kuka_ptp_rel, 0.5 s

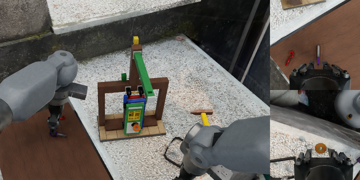R joints -105 -70 41 112 -60 25 12, 432 -214 12, 12 12 -99, -72 70 0, 47. L joints 144 77 -79 -45 -30 23 79, 653 193 33, 2 18 -98, -100 7 -1, 22. Camera 2 3 869, 71 -10 -69, -7 -100 7

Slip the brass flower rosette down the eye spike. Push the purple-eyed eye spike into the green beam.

R: PTP_REL {A1 0.10, A2 -0.05, A3 -0.12, A4 0.02, A5 0.04, A6 -0.11, A7 0.04}
R: GRIP(0.0)
L: PTP_REL {A1 -0.47, A2 0.65, A3 2.22, A4 0.34, A5 -2.65, A6 -0.37, A7 -0.69}
L: GRIP(0.0)
